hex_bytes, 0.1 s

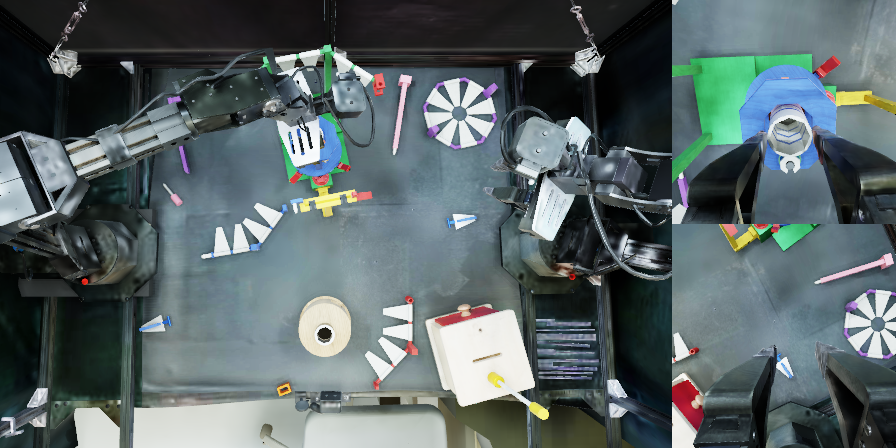R 245 556 117, -48 85 21, 39 -1 92, 30. L -29 690 226, 27 96 6, 21 1 -98, 36. Camera 857, 2 100 9, 100 -2 0

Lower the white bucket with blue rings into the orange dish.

8008008008008008008527FA7FE801800800800FFF
